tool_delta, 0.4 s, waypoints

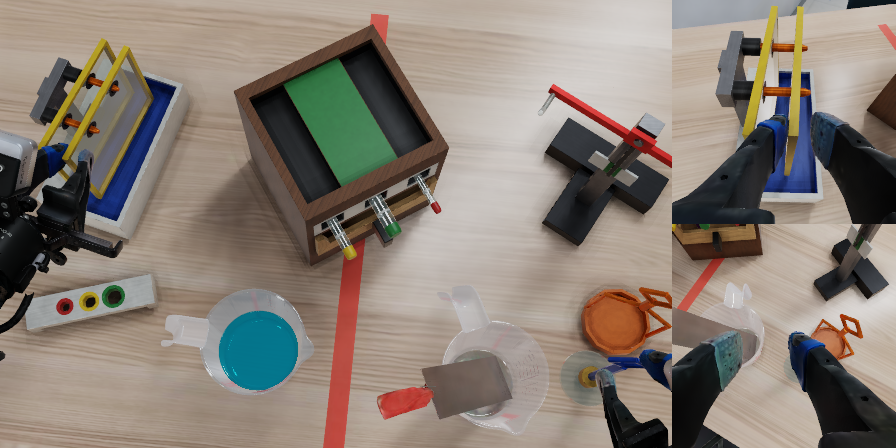R 210 601 70, -30 64 71, 92 -1 39, 28. L -230 680 268, 30 43 85, 94 -1 -33, 15. Camera 818, 0 96 29, 100 0 0

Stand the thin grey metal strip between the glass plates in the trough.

R500500500500500500499 L498519450488503511499
